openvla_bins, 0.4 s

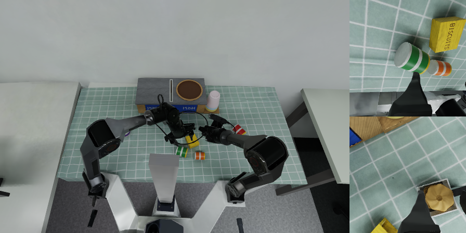R 199 89 963, 19 8 98, 90 39 -21, 48. L 45 114 874, 32 60 73, 91 -41 -7, 64. Camera 914, 2 -52 -85

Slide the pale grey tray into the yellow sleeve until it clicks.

137 126 118 112 123 174 119 131 125 133 147 150 166 161
